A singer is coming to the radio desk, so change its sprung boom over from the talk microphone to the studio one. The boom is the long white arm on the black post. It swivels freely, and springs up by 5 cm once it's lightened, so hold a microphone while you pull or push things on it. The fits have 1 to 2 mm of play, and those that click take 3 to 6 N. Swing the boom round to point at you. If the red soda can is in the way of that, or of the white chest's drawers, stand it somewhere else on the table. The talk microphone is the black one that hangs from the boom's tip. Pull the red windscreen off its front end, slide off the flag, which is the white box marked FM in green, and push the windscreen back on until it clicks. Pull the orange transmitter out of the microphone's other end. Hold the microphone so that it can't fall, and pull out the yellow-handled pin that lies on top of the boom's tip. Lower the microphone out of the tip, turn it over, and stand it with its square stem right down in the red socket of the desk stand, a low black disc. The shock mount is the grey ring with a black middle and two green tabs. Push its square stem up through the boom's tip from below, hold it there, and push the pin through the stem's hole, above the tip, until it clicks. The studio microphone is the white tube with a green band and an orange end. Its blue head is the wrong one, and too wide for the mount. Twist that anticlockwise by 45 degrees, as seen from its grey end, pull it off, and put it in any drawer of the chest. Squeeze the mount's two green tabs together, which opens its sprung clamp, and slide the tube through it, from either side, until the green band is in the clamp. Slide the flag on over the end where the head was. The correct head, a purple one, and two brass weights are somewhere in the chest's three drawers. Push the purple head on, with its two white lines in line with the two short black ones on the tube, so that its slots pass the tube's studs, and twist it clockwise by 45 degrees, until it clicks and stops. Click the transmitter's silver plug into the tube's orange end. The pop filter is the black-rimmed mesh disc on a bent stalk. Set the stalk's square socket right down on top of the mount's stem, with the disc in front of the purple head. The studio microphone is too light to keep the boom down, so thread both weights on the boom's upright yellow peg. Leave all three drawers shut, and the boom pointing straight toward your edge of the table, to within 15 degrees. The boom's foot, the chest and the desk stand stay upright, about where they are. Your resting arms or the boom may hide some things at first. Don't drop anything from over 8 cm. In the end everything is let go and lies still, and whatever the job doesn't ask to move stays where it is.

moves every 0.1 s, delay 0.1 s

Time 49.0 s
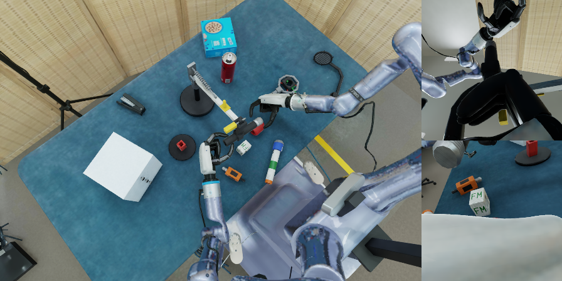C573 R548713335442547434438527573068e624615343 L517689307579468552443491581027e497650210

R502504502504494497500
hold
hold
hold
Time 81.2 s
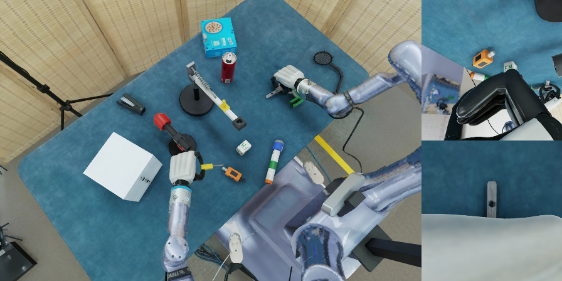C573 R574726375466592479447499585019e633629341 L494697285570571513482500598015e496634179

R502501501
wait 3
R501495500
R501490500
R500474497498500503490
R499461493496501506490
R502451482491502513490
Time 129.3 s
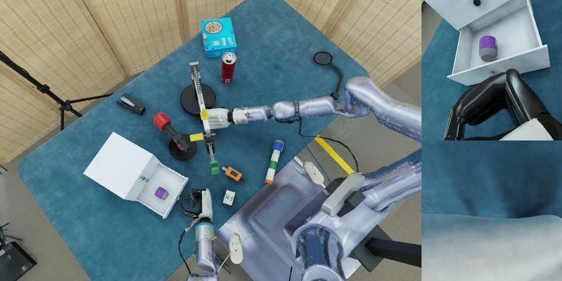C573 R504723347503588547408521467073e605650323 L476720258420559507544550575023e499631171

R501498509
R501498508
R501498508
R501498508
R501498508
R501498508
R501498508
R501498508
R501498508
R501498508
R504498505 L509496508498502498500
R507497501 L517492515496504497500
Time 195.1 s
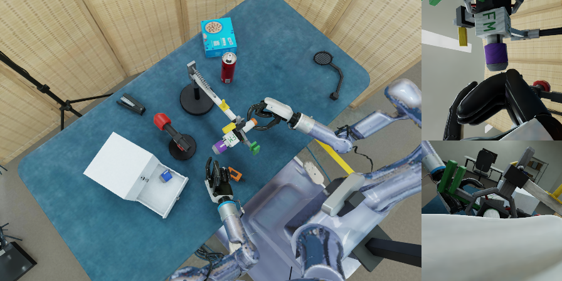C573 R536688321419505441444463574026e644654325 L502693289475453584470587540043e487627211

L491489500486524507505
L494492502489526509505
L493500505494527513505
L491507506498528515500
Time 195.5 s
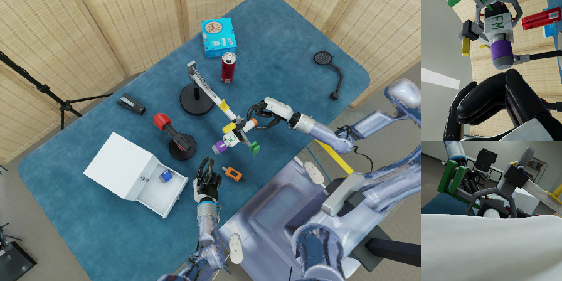C573 R536688321419505441444463574026e644654325 L499689290512465593473589537045e484604214

L496509511500527516500
L503509515501526518500
L508506514502519513500
L509503510502513509500
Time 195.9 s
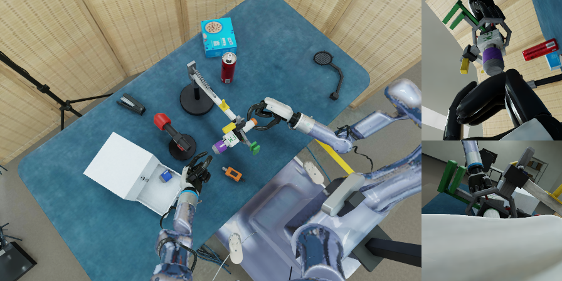C573 R536688321419505441444463574026e644654325 L499692295550471582469582548046e485603218

L506502504501506504500
L502501502
hold
hold
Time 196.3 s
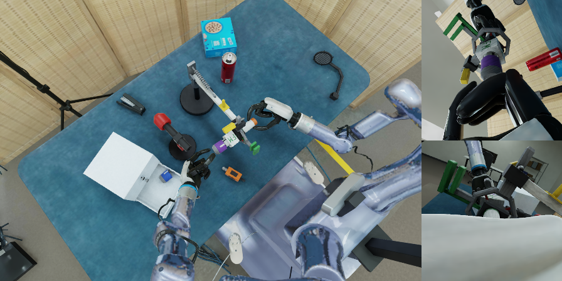C573 R536688321419505441444463574026e644654325 L501692296555472578469580551046e485604220

hold
L504500503
L508500505499499499500
L514499509
L516499511
L513499509
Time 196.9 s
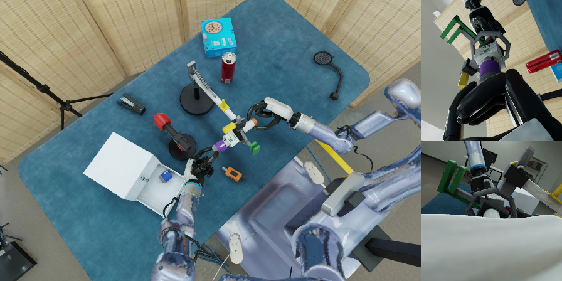C573 R536688321419505441444463574026e644654325 L505692299555472579469581550046e485604221

L509500506
L504500503500499499460
L503500501500500499460
L501501500500500500470
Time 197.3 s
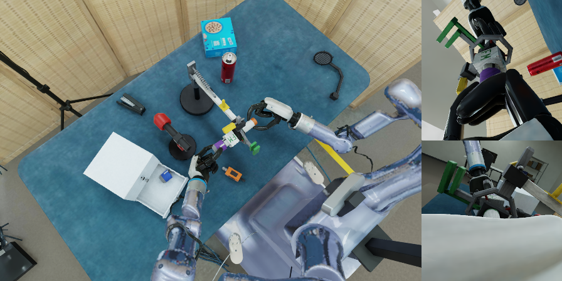C573 R536688321419505441444463574026e644654325 L507692301554472579469581550036e485604222

L501501500500500500470
L501500500499500500470
hold
hold
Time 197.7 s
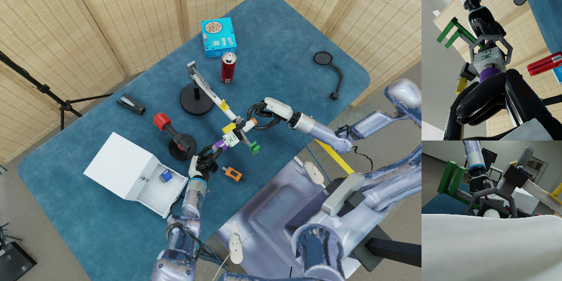C573 R536688322419505441444463574026e644654325 L507692301555472579469581550036e485604222

hold
hold
R500500499500500500530
R500500500500500500530
R500499500500500500517
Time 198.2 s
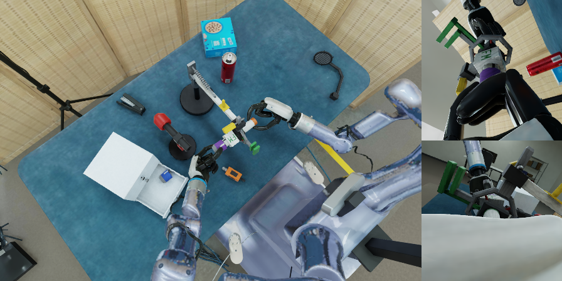C573 R536688321419505441444463574040e644654325 L508692301555472579469581550036e485604222

R501499500500500500506
R504497502
R508496504
R517490507503500501500
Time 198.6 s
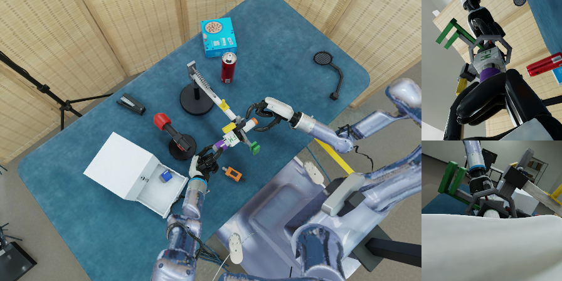C573 R537687322419505441444463574042e646653326 L508692301555472579469581550036e485604222

R524485508506500502500
R525484503516500503500
R522485496524499504500
R514494486528498504500
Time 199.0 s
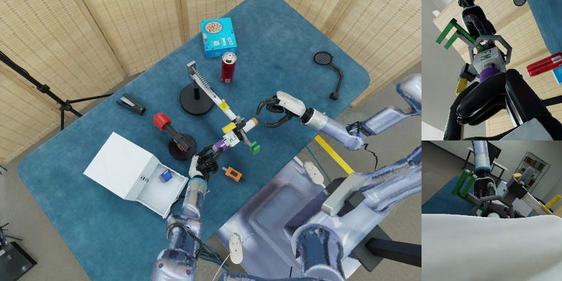C573 R546681322420514442445446564042e651652326 L508692301555472579469581550036e485604222

R508504480529498503500
R499522470528496500505
R493535468528495497500
R494544468528495495500
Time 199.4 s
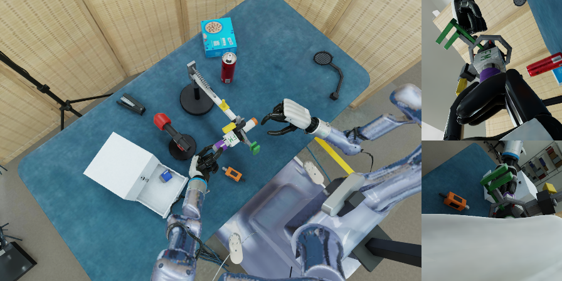C573 R547690313422539451442425532043e648657321 L508692301555472579469581550036e485604222

R497546472527495494500
R503537475527494494500
R508527478528492494500
R506513475527491496500
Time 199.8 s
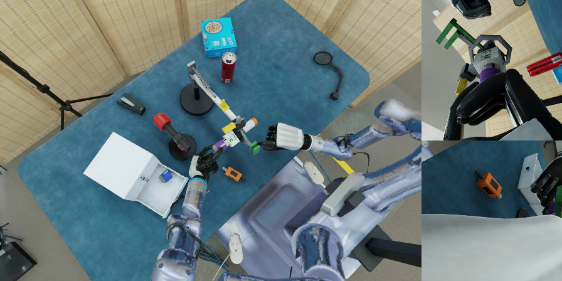C573 R548706303431564467434425495043e643663316 L508692301555472579469581550036e485604222

R502504472527490496500
R495499467526488496500
R491498465526487496500
R485501465526486496500
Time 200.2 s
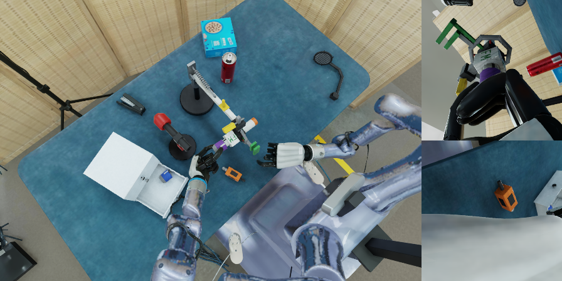C573 R546707290438577486434439457043e640660321 L508692301555472579469581550036e485604222

R481505468526487494500
R479512476526488493500
R479517482525489491500
R479523490526490490500
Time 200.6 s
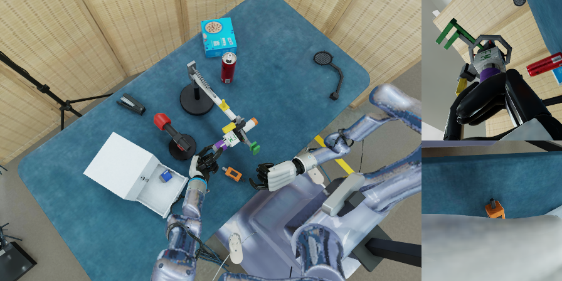C573 R538711279447584508440469427043e634656326 L508692301555472579469581550036e485604222

R481526494525491490500
R486523498519493492500
R491515497512495494500
R495506499506498497500
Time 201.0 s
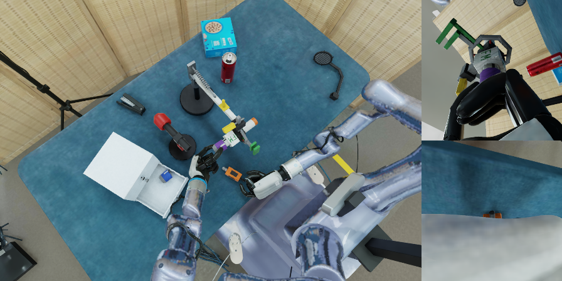C573 R532720278454585528446499416043e628654327 L508692301555472579469581550036e485604222

R498501499
hold
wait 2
R495502502
R491505505500499500500
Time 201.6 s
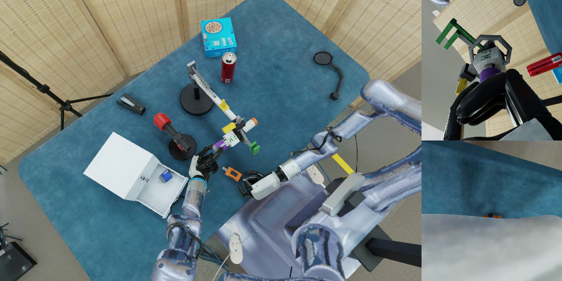C573 R531721278456585528446500416044e625654327 L508692301555472579469581550036e485604222

R487507507
R485508508
R488506505
R492503502
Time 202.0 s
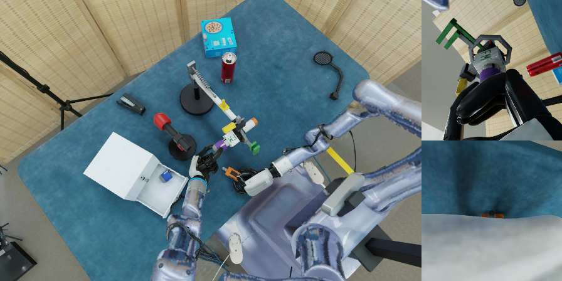C573 R526724282456585528447500415044e619653326 L508692301555472579469581550036e485604222

R497502500500498501460
R499501500500499501460
R500500499501499500478
R500500499500500500478
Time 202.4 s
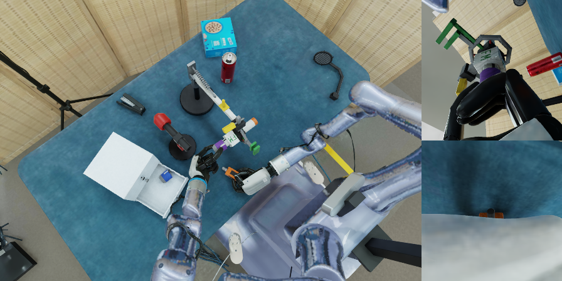C573 R525725282455585527448500415029e617653326 L508692301555472579469581550036e485604222

R500500501500500500478
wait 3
R500496501
R500491500
R501481503502499500490
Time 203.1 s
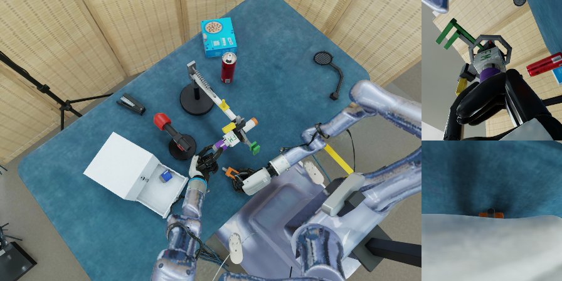C573 R525723281454585527448500414029e618651328 L508692301555472579469581550036e485604222

R503474507504498500490
R508479519513493499490
R514488528520489498490
R520495534524486498490
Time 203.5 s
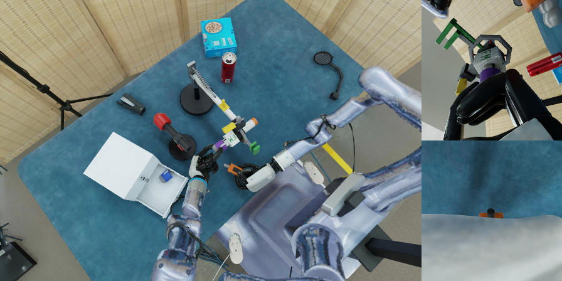C573 R528715288452580537457515411029e619641334 L508692301555472579469581550036e485604222

R525499534525484498490
R525500536526484498490
R524499535525484498490
R519494533524484498490
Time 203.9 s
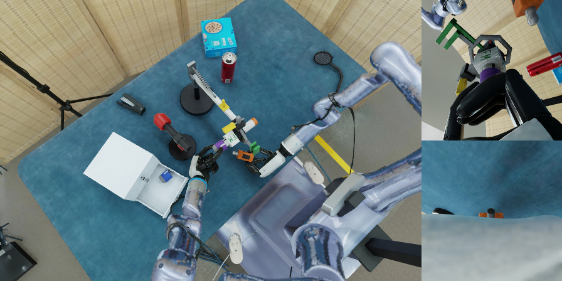C573 R538715302444565551478548415029e618624340 L508692301555472579469581550036e485604222

R515490531525484499490
R513484530525483500490
R515482531524483499490
R521479533525483499490
